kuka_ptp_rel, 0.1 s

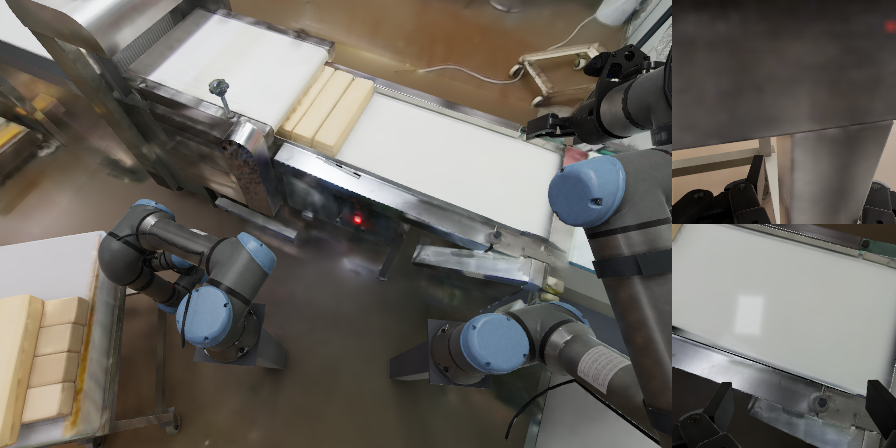R joints -73 -53 -112 -77 82 15, 368 -371 427, 49 0 -87, -1 -100 -1, 88. L joints -22 -199 -74 69 115 -11, 261 899 -366, -8 93 -37, 100 9 0, 53. Camera -119 29 920, 46 2 -89, 9 -100 2

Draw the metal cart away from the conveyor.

L: PTP_REL {A1 0.24, A2 0.06, A3 0.35, A4 -0.53, A5 0.00, A6 -0.01}
L: GRIP(52.1)
